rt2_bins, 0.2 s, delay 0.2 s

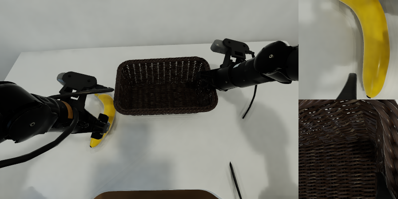R 368 -156 81, 45 27 -85, 2 -95 -30, 12. L 232 173 106, 33 -11 -94, -31 -95 1, 76. Camera 56 11 486, 54 3 -84, 0 -100 -3

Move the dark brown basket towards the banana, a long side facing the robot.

0 128 128 128 127 127 128 255 128 128 128 128 128 128 68
